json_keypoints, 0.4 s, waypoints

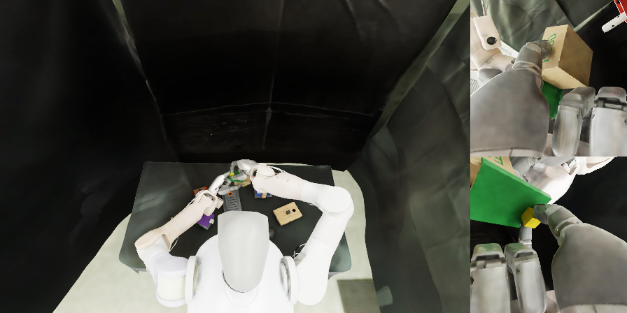R 507 32 260, 0 58 -81, -100 1 1, 14, tips -42 -85 196, -40 -106 195, -22 -78 97, -3 -80 91, 16 -85 80. L 502 -2 199, 13 -99 -8, 99 13 1, 52, tips -50 67 198, -49 132 199, -25 78 97, -3 80 93, 15 86 83. Camera -113 10 1352, 56 0 -83, 0 -100 -1
{"right": {"points": [506.6, -37.4, 357.9, 523.5, 32.1, 260.0, 489.7, 32.4, 260.3], "thumb": [-41.8, -85.2, 195.9], "index": [-39.8, -105.8, 194.5], "middle": [-21.8, -78.3, 97.4], "ring": [-2.6, -79.8, 90.8], "little": [15.7, -85.5, 80.3]}, "left": {"points": [486.7, 116.4, 209.0, 538.1, 2.6, 199.1, 466.6, -6.8, 198.7], "thumb": [-49.6, 67.2, 198.0], "index": [-48.6, 132.1, 198.8], "middle": [-24.7, 78.4, 97.3], "ring": [-2.9, 80.1, 93.3], "little": [15.0, 85.5, 83.0]}}

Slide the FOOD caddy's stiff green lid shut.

{"right": {"points": [507.0, -44.5, 354.9, 516.8, 24.9, 257.0, 496.8, 25.1, 257.2]}, "left": {"points": [487.1, 123.3, 211.6, 516.5, 6.5, 201.7, 489.3, 2.9, 201.5], "thumb": [-49.6, 67.0, 198.0], "index": [-48.7, 132.4, 198.8], "ring": [-2.8, 80.1, 93.4]}}
